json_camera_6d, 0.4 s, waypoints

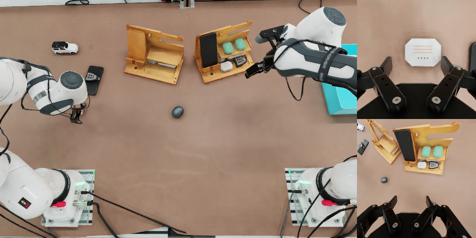R 303 -180 926, -29 23 93, 88 -33 35, 88. L -467 -37 1101, -31 26 91, 15 -93 32, 82. Camera 1045, -3 -32 -95
{"right": {"position": [0.303, -0.180, 0.926], "rotation": [-0.384, -0.917, 0.108, 0.877, -0.325, 0.354], "gripper": 0.088}, "left": {"position": [-0.467, -0.037, 1.101], "rotation": [-0.938, -0.241, -0.248, 0.155, -0.934, 0.322], "gripper": 0.082}}

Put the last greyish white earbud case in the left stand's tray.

{"right": {"position": [0.302, -0.180, 0.926], "rotation": [-0.381, -0.919, 0.104, 0.878, -0.324, 0.352], "gripper": 0.088}, "left": {"position": [-0.469, -0.044, 1.113], "rotation": [-0.934, -0.252, -0.254, 0.168, -0.935, 0.313], "gripper": 0.082}}
